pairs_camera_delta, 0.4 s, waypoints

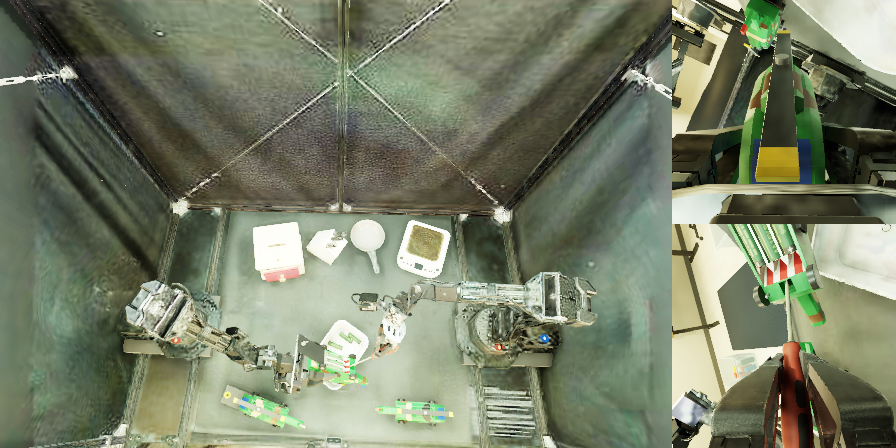R 109 339 995, -48 84 27, 21 -19 96, 13. L -7 381 1016, 99 14 8, 3 -63 77, 52. Camera 1244, 0 -43 -90

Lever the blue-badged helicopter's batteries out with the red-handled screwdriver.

R: position x=-9 y=+2 z=+9 rotation rx=-0.3 ry=-8.8 rz=+12.7 grip=-13 | L: position x=+6 y=-16 z=-2 rotation rx=-0.6 ry=+0.5 rz=-2.4 grip=-41
